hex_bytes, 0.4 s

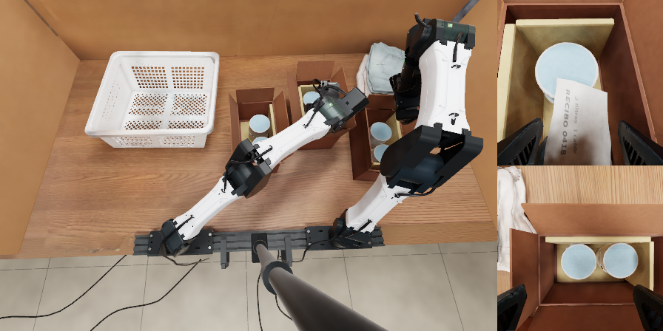R 440 568 378, 38 93 -4, -7 -1 -100, 90. L 242 684 440, 9 75 65, 100 -6 -6, 67. Camera 790, 0 94 34, 100 0 0

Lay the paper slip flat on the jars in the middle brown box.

80080080080080080000299C84A60776A8B977C40B
